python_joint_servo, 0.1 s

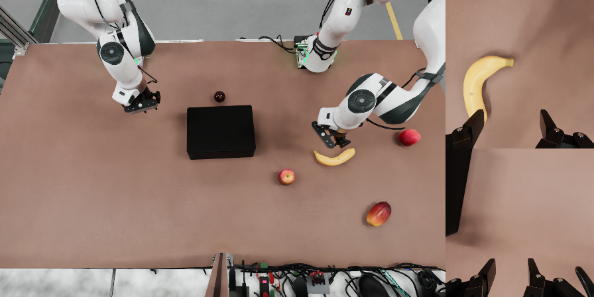R joints -5 -12 36 -149 12 138 5, 360 -307 166, -2 -1 -100, 31 -95 0, 45. L joints 67 38 -82 -129 54 112 14, 484 485 138, -9 21 -97, -88 -48 -2, 73. Camera 854 23 1043, -33 -1 -94, 0 100 -1
right.servo_j([-0.087, -0.207, 0.628, -2.600, 0.208, 2.403, 0.079])
right.gripper.move(0.045)
left.servo_j([1.170, 0.670, -1.437, -2.246, 0.940, 1.949, 0.245])
left.gripper.move(0.073)

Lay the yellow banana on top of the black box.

right.servo_j([-0.078, -0.218, 0.621, -2.611, 0.218, 2.431, 0.076])
right.gripper.move(0.044)
left.servo_j([1.254, 0.827, -1.363, -2.125, 0.996, 2.026, 0.568])
left.gripper.move(0.074)
